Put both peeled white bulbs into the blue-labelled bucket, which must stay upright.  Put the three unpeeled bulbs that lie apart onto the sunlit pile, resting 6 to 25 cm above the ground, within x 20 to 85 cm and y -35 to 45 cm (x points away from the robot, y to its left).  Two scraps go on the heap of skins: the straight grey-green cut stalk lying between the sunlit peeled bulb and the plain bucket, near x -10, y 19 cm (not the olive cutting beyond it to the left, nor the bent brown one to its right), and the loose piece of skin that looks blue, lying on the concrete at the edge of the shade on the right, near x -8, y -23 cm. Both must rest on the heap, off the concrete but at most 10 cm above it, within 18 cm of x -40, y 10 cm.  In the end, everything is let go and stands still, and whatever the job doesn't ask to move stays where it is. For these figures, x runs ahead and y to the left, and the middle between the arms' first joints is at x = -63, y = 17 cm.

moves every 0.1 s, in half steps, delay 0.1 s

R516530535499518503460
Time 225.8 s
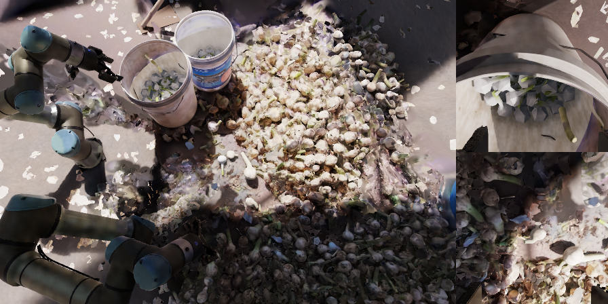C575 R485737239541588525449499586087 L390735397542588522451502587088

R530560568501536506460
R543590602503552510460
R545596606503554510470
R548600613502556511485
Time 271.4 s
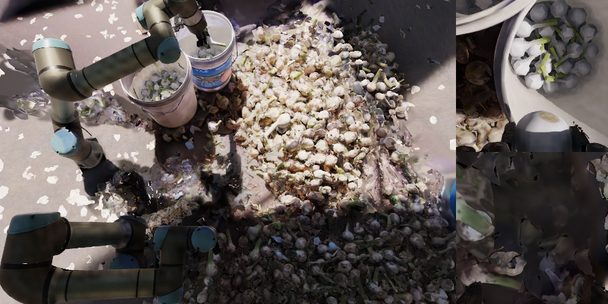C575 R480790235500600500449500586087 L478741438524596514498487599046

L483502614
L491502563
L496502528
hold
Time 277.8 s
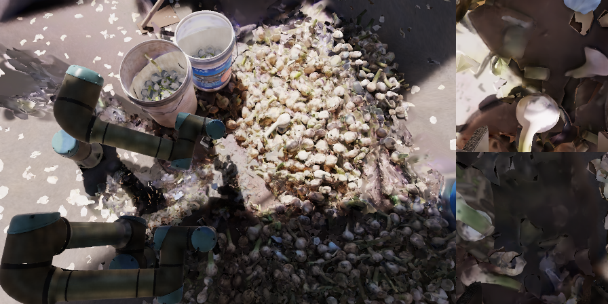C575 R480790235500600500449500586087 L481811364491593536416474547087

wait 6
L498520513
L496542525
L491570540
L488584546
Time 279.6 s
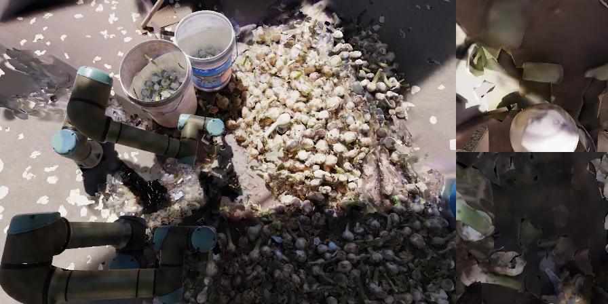C575 R480790235500600500449500586087 L480833374492593536416474547086

L493502504500500500460
L495500503500500500460
L495498503500500500460
L493500504501500502460
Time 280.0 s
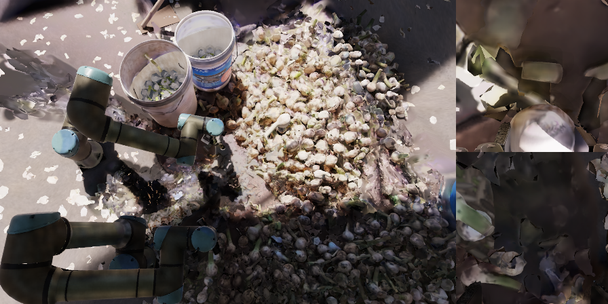C575 R480790235500600500449500586087 L479833374492593536416474547054

L495498503500500500460
L497498502
hold
L495500503
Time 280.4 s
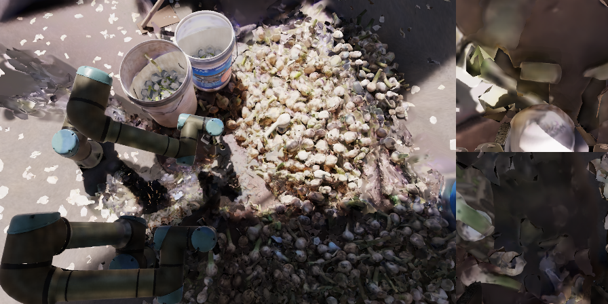C575 R480790235500600500449500586087 L479833374492593536416474547054

L495500503
hold
hold
hold
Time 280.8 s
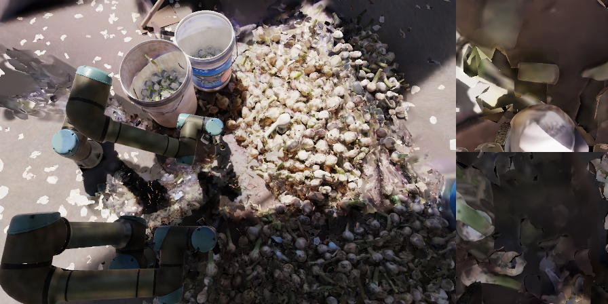C575 R480790235500600500449500586087 L479833374492593536416474547054

hold
L503470489
L507438475
L514388473499498498490
L521362481499498494490
L525350515496496489490
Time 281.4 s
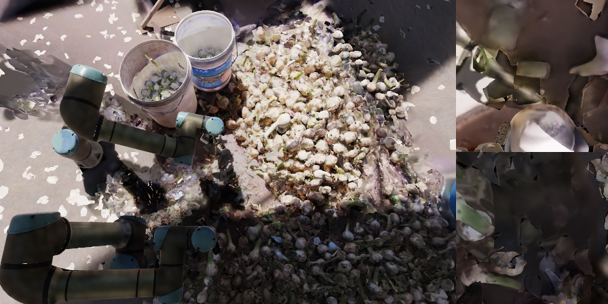C575 R480790235500600500449500586087 L480820371492593536415474547054

L526354540494496485490
L525356562493496483490
L524356565493496483490
L518360571494496485490
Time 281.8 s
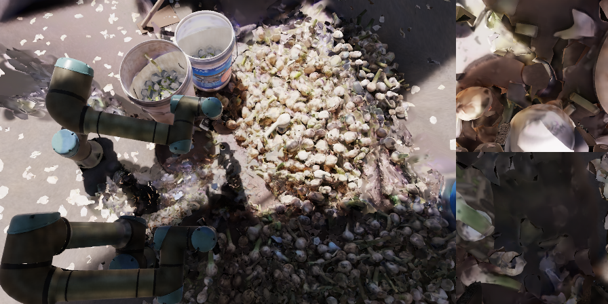C575 R480790235500600500449500586087 L484794379499595532412484545054

L516362576493494483490
L509364583494494482490
L506366587494494482490
L501370590494496485490
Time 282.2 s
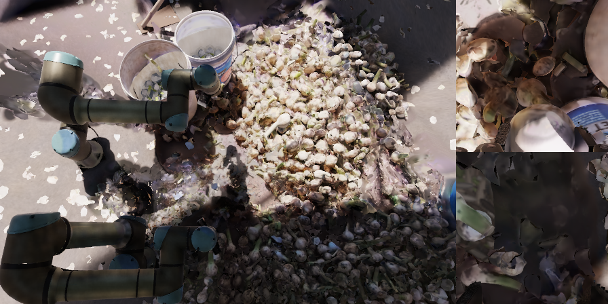C575 R480790235500600500449500586087 L486770393508596529410494543054

L500372592493496483490
L493384604493498483490
L489400613492498486490
L480428629492502491490
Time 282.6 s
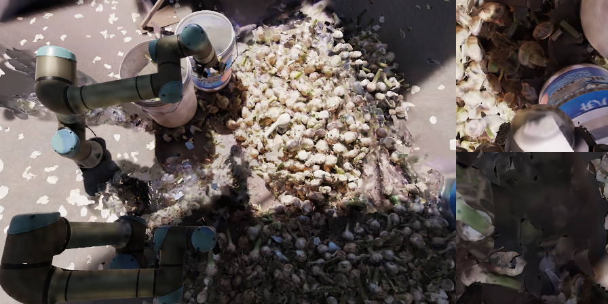C575 R480790235500600500449500586087 L485745413518595524409507541054

L477452639492504493490
L465484647493506495490
L463498647493508495490
L462530642490508499490
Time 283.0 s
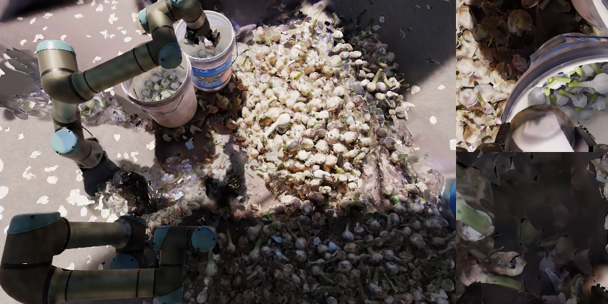C575 R480790235500600500449500586087 L480739436522596519410512543054

L467544637489510502490
L478592598485506514490
L489624560484504521490
L498648513480502525490
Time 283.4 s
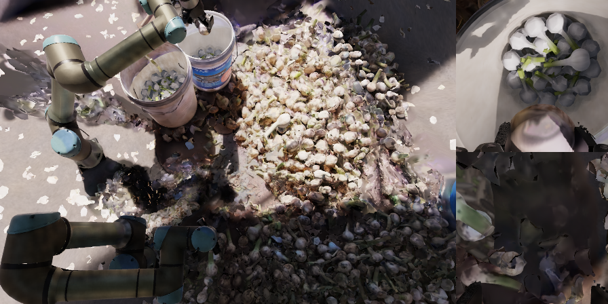C575 R480790235500600500449500586087 L474750458518598511412511546054

L496644498480500525490
L492632479478500522490
L487622473477500520490
L480614465476500519490
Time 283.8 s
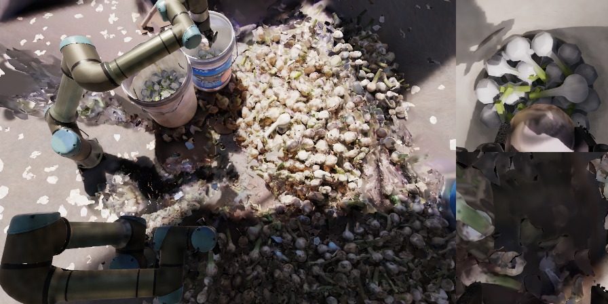C575 R480790235500600500449500586087 L472775457504600498411504546054

L476618463473500521490
L474608464475500517490
L475600466475502517490
L483574475484502512490
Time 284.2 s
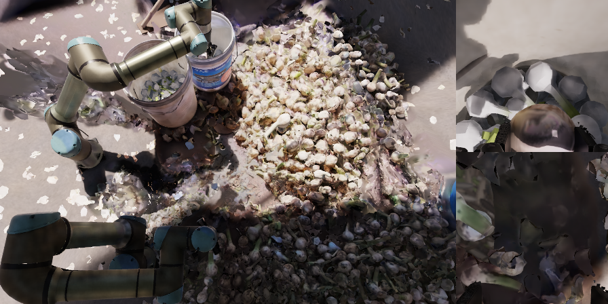C575 R480790235500600500449500586087 L468794451493598482411501545054

L490554483489500509490
L498526492
L496524493
L498516497498500501518
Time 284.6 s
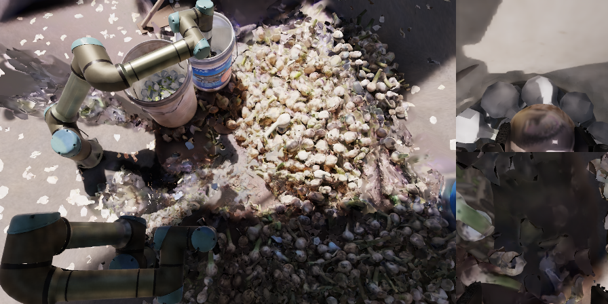C575 R480790235500600500449500586087 L466803448488596476411500546054

L499510498498500501518
L502502499500500500518
L500502500500500500512
L503502501
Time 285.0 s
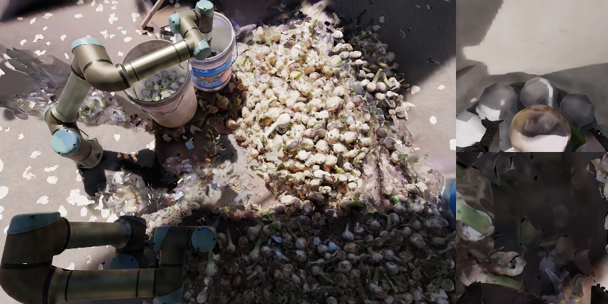C575 R480790235500600500449500586087 L466804447488596476411500546072

hold
hold
L506474506503500498500
L509448511507500496500
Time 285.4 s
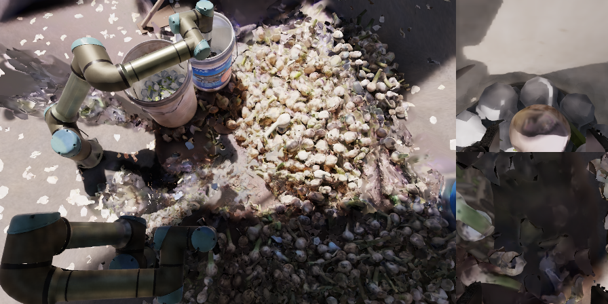C575 R480790235500600500449500586087 L466804447488596476411500546072

L519408528517500490500
L527384538527500482500
L533366545533500476500
L532364544533500476500
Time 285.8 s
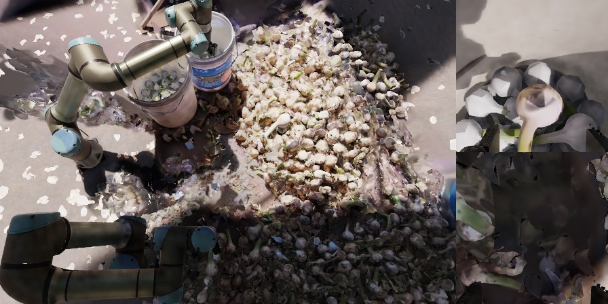C575 R480790235500600500449500586087 L470786454497599490411502546072

L525362534528498477516
L519358524525498476516
L508356507520500475515
L503358498518500476500
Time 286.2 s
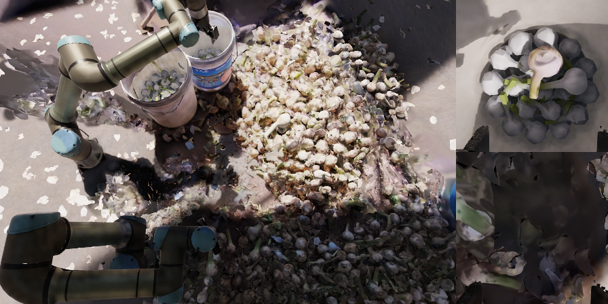C575 R480790235500600500449500586087 L474761459512599506411508546087

L498380492513500479500
L498408492510500485500
L499452494505500493500
L501478497
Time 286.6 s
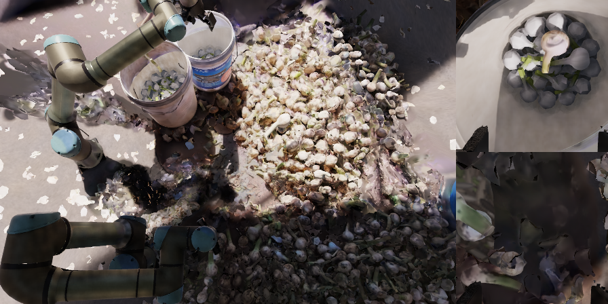C575 R480790235500600500449500586087 L474744458521597512413514547087

L499494498
L500496500
L500496500
hold
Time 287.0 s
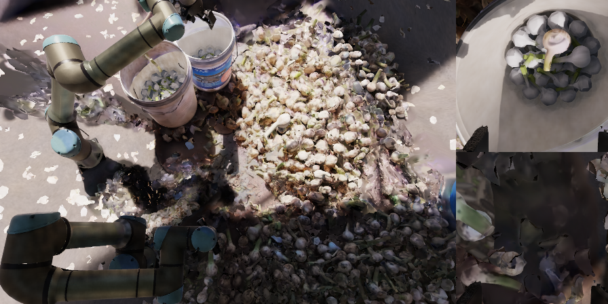C575 R480790235500600500449500586087 L474743458522597513413514547087

hold
hold
hold
hold
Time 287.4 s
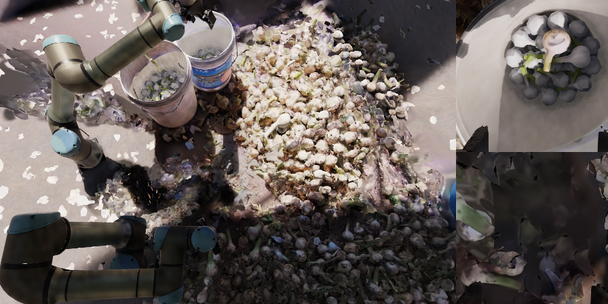C575 R480790235500600500449500586087 L474743458522597513413514547087

hold
hold
hold
hold
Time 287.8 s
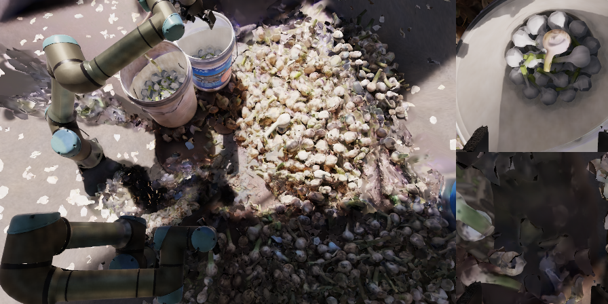C575 R480790235500600500449500586087 L474743458522597513413514547087

hold
hold
hold
hold
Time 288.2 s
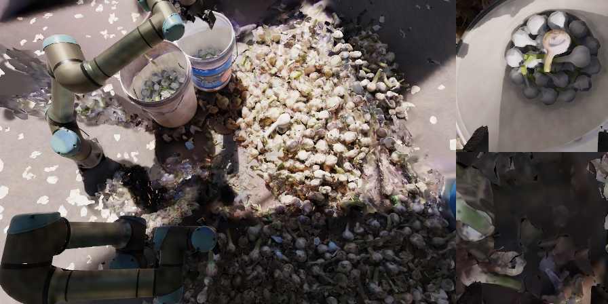C575 R480790235500600500449500586087 L474743458522597513413514547087

done
